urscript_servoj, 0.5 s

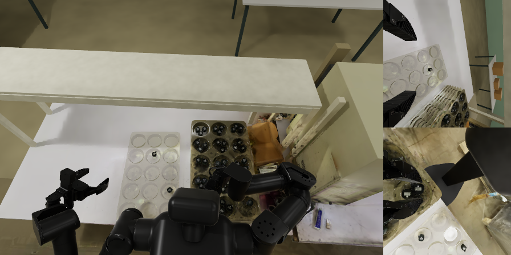R joints -74 -48 79 -155 -10 52 81, 165 -48 281, -29 20 -94, 60 80 -2, 35. L joints 37 28 83 -149 35 70 -66, 262 445 389, 76 -31 -56, -37 -93 2, 105. Camera -86 7 1371, 54 2 -84, 5 -100 1
servoj([-1.2842, -0.8389, 1.3869, -2.7100, -0.1699, 0.9051, 1.4060]) # right
rq_move(171) # right
servoj([0.6504, 0.4834, 1.4487, -2.5972, 0.6158, 1.2280, -1.1537]) # left
rq_move(0) # left

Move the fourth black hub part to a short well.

servoj([-1.2779, -0.8426, 1.3983, -2.7172, -0.1619, 0.9065, 1.3999]) # right
rq_move(172) # right
